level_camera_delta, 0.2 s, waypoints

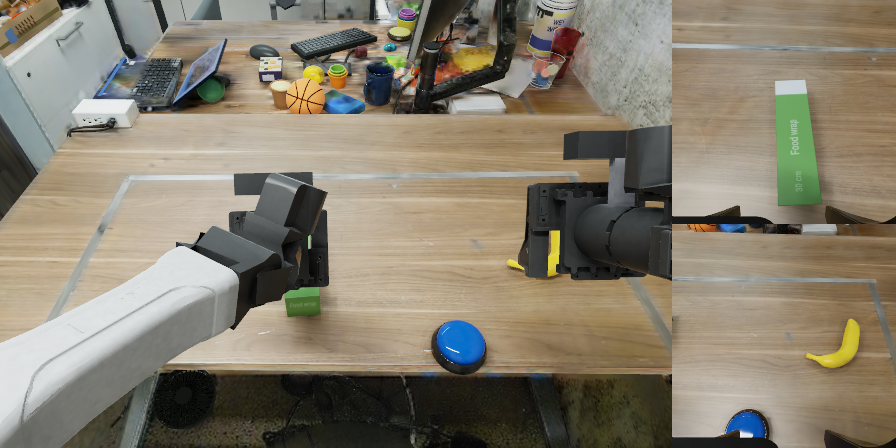R 268 412 326, -1 67 74, 100 0 2, 73. L -76 501 376, -6 65 76, 100 2 6, 74. Camera 649, 0 73 69, 100 0 0

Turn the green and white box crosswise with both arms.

L514521522503495499500
